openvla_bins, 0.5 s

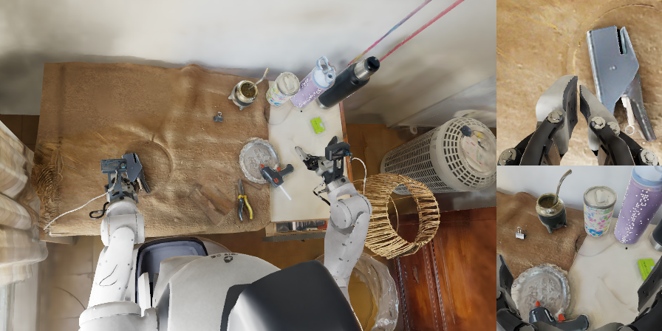R 202 -78 1183, -38 -86 34, 89 -26 37, 126. L -392 33 1168, -30 -55 78, 95 -7 31, 0. Camera 1265, 30 -20 -93

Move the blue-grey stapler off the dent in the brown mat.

128 128 128 128 128 128 255 145 121 127 136 122 105 106
